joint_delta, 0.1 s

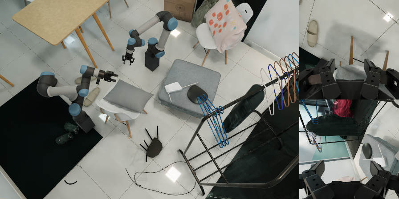R joints -140 -114 103 -150 -95 92, 291 -207 940, 77 54 -33, -27 -19 -94, 85. L joints -289 -108 126 230 -81 -231, 29 143 559, 4 -39 -92, 83 52 -19, 55. Camera 1166 -756 2529, -30 33 -90, 75 67 0

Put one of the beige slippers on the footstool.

R500500500500500500501 L445579450505477598501
